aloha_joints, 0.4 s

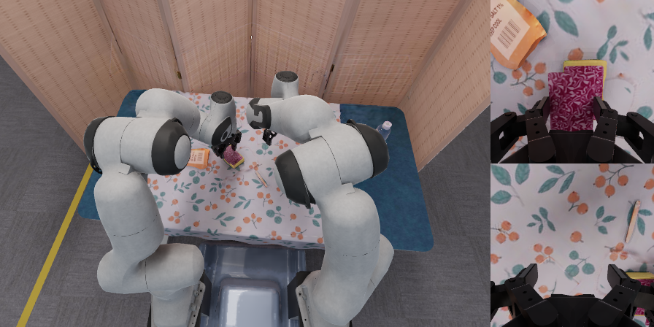R joints 48 23 -34 -119 18 136 96, 565 -95 136, 0 0 -100, -67 74 0, 85. L joints 6 21 -20 -128 13 148 -110, 526 108 79, 0 -1 -100, 65 -76 1, 52. Camera -136 12 1105, 51 2 -86, 3 -100 0
[0.110, 0.375, -0.357, -2.239, 0.232, 2.584, -1.921, 0.62, 0.838, 0.395, -0.587, -2.070, 0.314, 2.378, 1.677, 1.00]

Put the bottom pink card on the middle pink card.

[0.066, 0.450, -0.329, -2.162, 0.264, 2.569, -1.971, 0.59, 0.838, 0.395, -0.587, -2.070, 0.314, 2.378, 1.677, 1.00]
